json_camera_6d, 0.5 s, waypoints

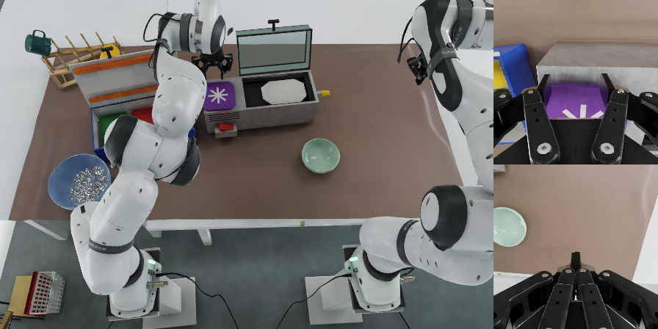R 488 -239 999, 1 44 90, 99 -10 4, 0. L -119 -316 1275, -3 46 88, 99 -10 9, 56. Camera 1163, 0 -44 -90
{"right": {"position": [0.488, -0.239, 0.999], "rotation": [-0.109, -0.890, 0.443, 0.994, -0.102, 0.039], "gripper": 0.000}, "left": {"position": [-0.119, -0.316, 1.275], "rotation": [-0.129, -0.880, 0.458, 0.991, -0.100, 0.088], "gripper": 0.056}}

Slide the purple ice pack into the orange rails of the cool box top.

{"right": {"position": [0.488, -0.239, 0.999], "rotation": [-0.109, -0.890, 0.442, 0.994, -0.102, 0.039], "gripper": 0.000}, "left": {"position": [-0.110, -0.324, 1.285], "rotation": [-0.095, -0.887, 0.452, 0.995, -0.084, 0.044], "gripper": 0.056}}
